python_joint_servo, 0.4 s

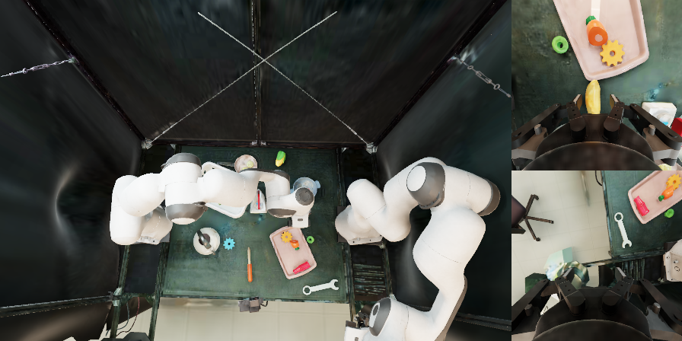R joints 43 -18 40 -146 15 131 33, -421 -372 221, 0 0 -100, 98 -20 0, 85. L joints 3 37 -2 -104 1 141 46, 40 -188 47, -1 1 -100, -3 100 1, 58. Camera -232 -28 1377, 35 1 -94, 0 -100 -1
right.servo_j([0.745, -0.314, 0.696, -2.549, 0.267, 2.284, 0.575])
right.gripper.move(0.085)
left.servo_j([0.044, 0.654, -0.037, -1.807, 0.023, 2.454, 0.800])
left.gripper.move(0.058)

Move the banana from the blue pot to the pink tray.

left.servo_j([0.046, 0.697, -0.034, -1.772, 0.026, 2.463, 0.806])
